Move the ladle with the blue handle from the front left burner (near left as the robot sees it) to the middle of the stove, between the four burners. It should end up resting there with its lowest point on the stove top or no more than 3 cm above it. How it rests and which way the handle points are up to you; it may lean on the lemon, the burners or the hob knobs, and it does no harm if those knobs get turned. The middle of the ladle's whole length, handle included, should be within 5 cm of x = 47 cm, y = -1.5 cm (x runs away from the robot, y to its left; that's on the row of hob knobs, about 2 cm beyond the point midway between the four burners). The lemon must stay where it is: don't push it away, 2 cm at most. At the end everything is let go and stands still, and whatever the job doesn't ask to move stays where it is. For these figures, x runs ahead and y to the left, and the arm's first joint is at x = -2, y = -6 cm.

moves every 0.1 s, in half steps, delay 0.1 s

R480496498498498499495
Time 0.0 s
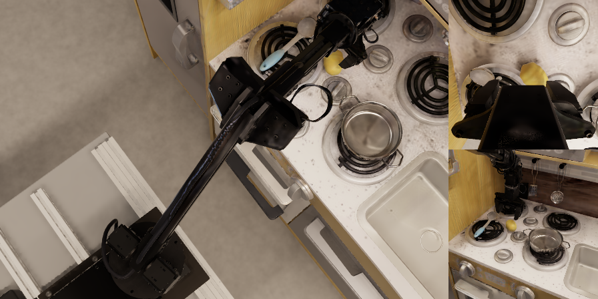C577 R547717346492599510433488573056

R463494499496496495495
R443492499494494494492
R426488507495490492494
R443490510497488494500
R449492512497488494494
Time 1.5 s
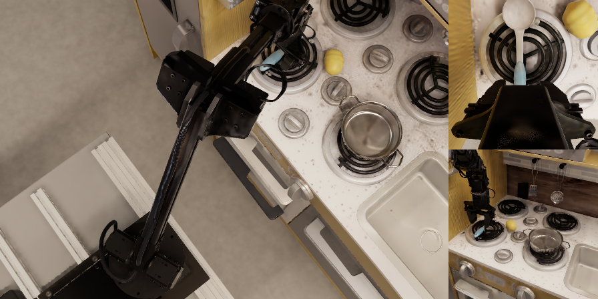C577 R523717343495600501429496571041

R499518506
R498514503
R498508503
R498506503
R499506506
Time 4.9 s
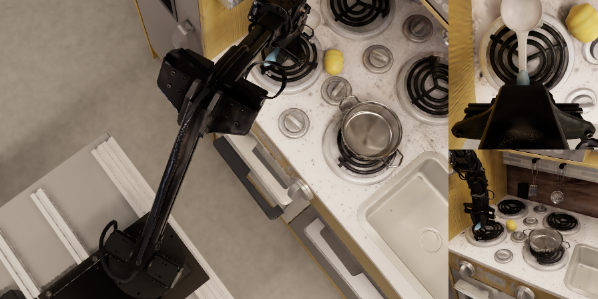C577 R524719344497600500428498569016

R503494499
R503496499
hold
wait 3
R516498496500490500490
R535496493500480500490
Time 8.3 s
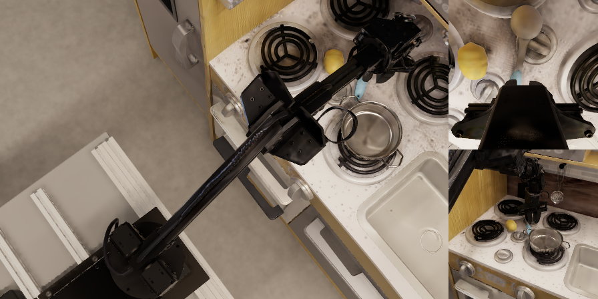C577 R563722335498600500400498506019

R487512506501518503512
R489516507501524503511
R490516506501518503506
R490516506501514503500
R491514507501518503500
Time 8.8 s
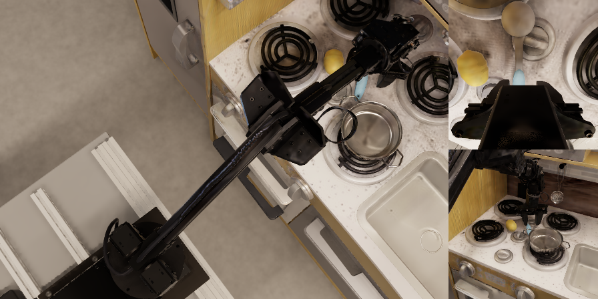C577 R562723334496600500403496524033

R491514507501512503500
R492514505
R492512505
R491512507
R492512505
R492512505
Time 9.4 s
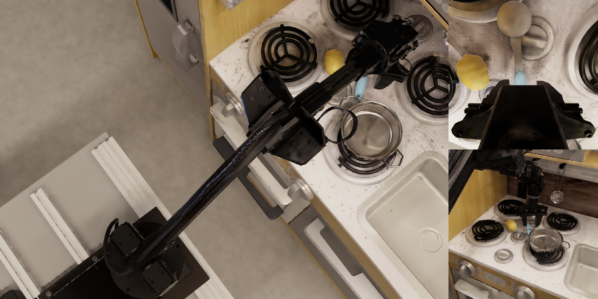C577 R562724334495600500405495530033

R494508503
R495504504
R497502505
hold
hold
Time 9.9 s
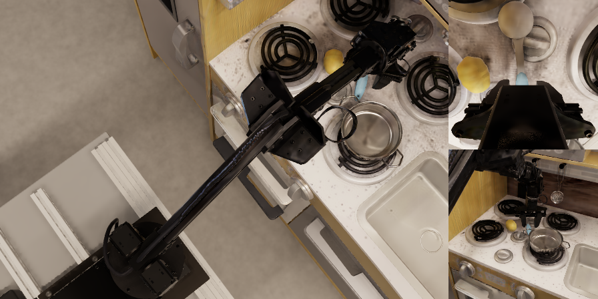C577 R561725335495600500405495531033

hold
hold
R499512497
R499522497
R499524497
R497524498
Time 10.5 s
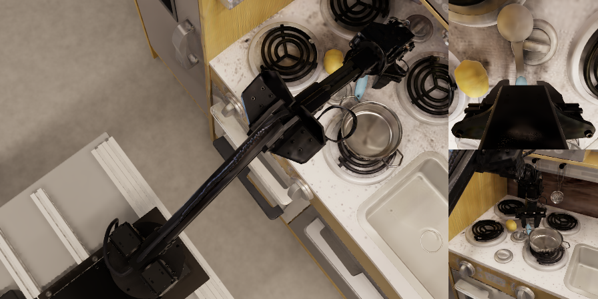C577 R562727335496600501405495531033

R499514497500500500467
R501506498500500500467
R500500500500500500482
R498500499500500500485
R500498500500500500485
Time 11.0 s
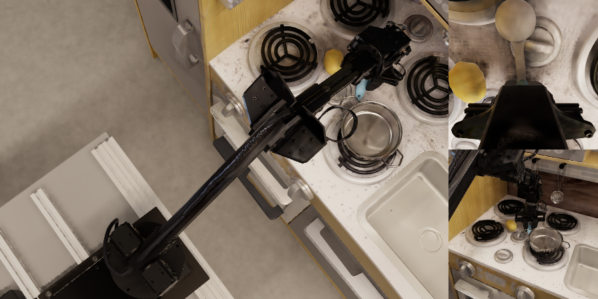C577 R561729335495600501405495531017

R498500499500500500485
R499490497
R500476500
R500466500
R502458501
R502468504
R501482498
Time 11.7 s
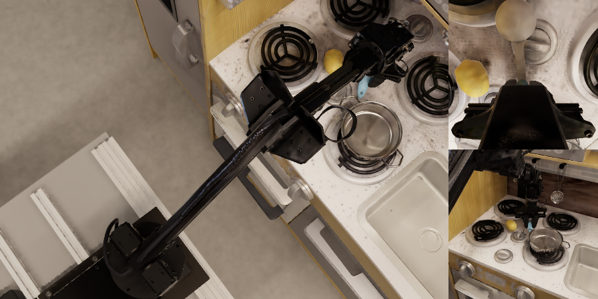C577 R562725336497600502405496531016

R499494497
R498494499
R500492500
R501492498
R500494500
hold
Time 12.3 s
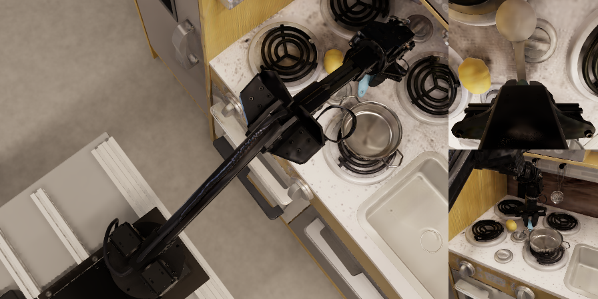C577 R561724335496600502405496531016

hold
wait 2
R504504500500492500490
R509510501500486500490
R507520500497484501490
R504524498497486501490
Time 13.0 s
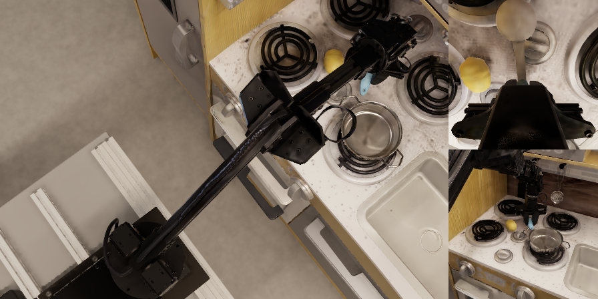C577 R562724336497600502404496526016

R501530494497488501490
R503526495499490502490
R505520496500490500490
R504520498498494499490
R501520498
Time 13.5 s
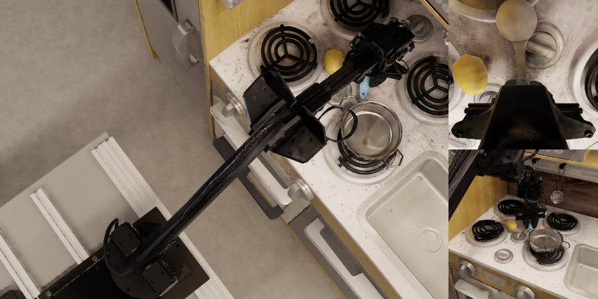C577 R562727336495600500402495518016

R503516495
R503512495
R503510495
R502508497
R502508497
R502508497
R501506498
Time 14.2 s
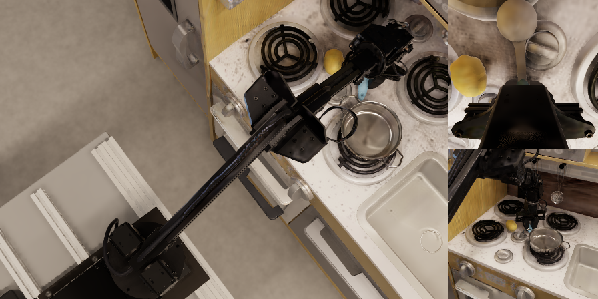C577 R562729335494600500402494517016

R501504498
R501504498
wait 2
R500502500500500500515
R498504499502500501515
R500502500500500500511
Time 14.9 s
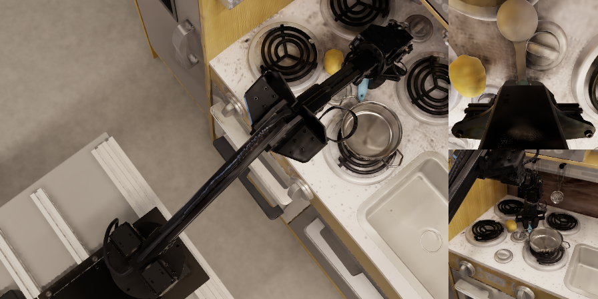C577 R562730335494600499402494517024

R503496502
R501496503
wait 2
R500478500
R498460499
R496432495
R491408492
R480412486
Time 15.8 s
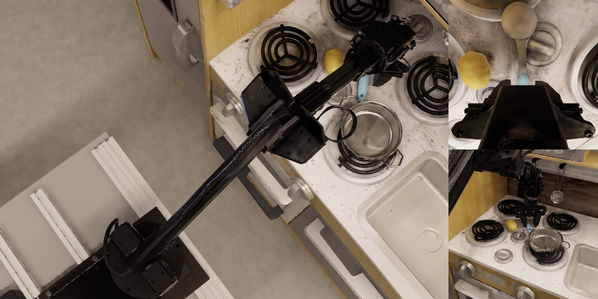C577 R561723335495600501401495516030

R476424481
R484456488
R495478497
R498492499
R497496498
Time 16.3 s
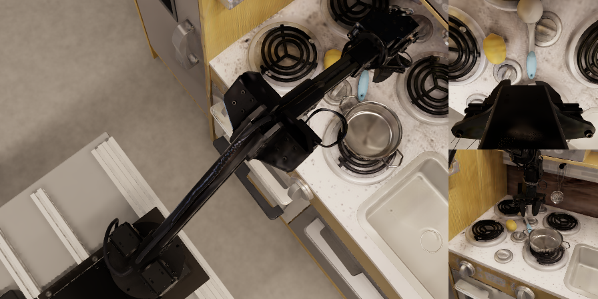C577 R558711332495600501401495516030

R500494500
R499494502
R500496500
R500496500
hold
hold
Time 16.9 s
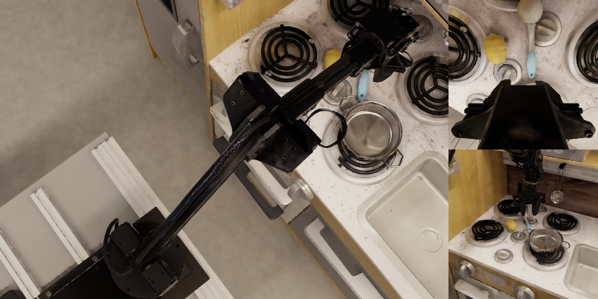C577 R558711332496600501401496516030

hold
hold
hold
hold
hold
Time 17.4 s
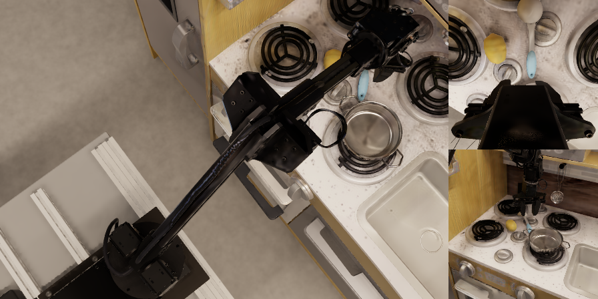C577 R558711332496600501401496516030

hold
hold
hold
hold
hold
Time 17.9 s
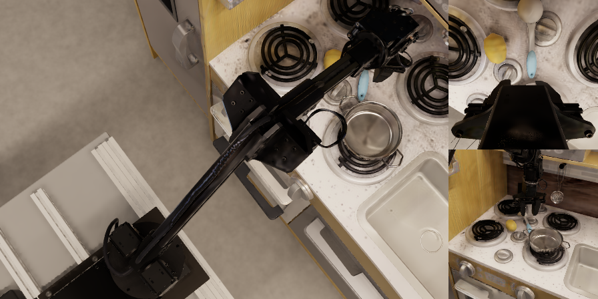C577 R558711332496600501401496516030

hold
hold
hold
hold
hold
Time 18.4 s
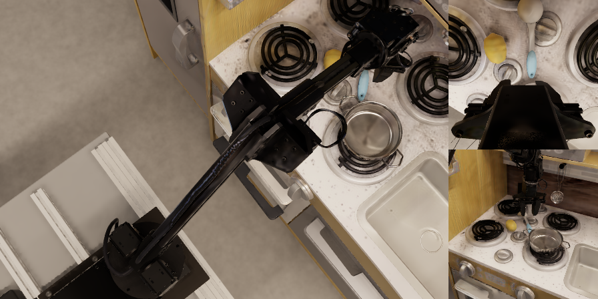C577 R558711332496600501401495516030

done
